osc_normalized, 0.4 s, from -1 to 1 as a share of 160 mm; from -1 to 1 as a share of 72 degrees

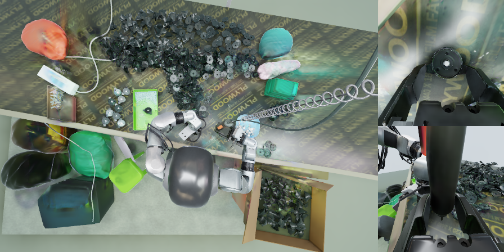R 198 -115 166, 37 93 -4, 92 -37 -10, 35. L 182 15 15, -11 10 -99, 67 74 0, 60. Camera 144 27 851, 6 1 -100, 11 -99 0

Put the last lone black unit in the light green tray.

[0.000, 0.000, 0.000, 0.000, 0.000, 0.000, 1.00, 0.007, 0.005, 0.114, 0.000, 0.009, 0.213, 0.52]
